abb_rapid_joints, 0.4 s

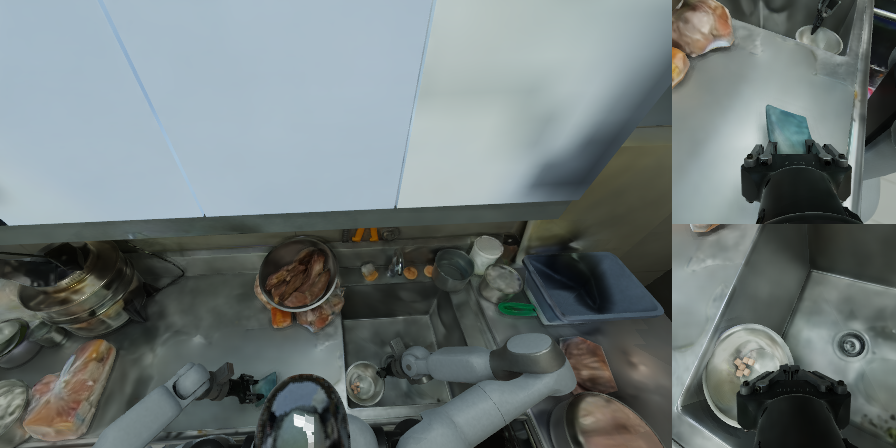R joints 52 28 -136 127 110 -15 16, 292 -219 316, 19 31 -93, 38 -90 -22, 2. L joints 147 -13 -77 -128 -39 26 41, 239 208 377, 10 -58 -81, -93 -34 14, 39. Camera -65 -51 1569, 68 -3 -73, -5 -100 -1
T_ROB_R: MoveAbsJ [51.9,27.6,-136.2,126.5,110.1,-15.2,16.4], vmax, fine, tool0;
T_ROB_R: g_MoveTo 2.5;
T_ROB_L: MoveAbsJ [146.8,-13.2,-77.0,-128.0,-38.7,25.9,41.5], vmax, fine, tool0;
T_ROB_L: g_MoveTo 39.1;

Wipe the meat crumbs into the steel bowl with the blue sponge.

T_ROB_R: g_MoveTo 0.0;
T_ROB_L: MoveAbsJ [145.7,3.6,-71.5,-132.2,-53.4,28.8,21.9], vmax, fine, tool0;
T_ROB_L: g_MoveTo 24.7;
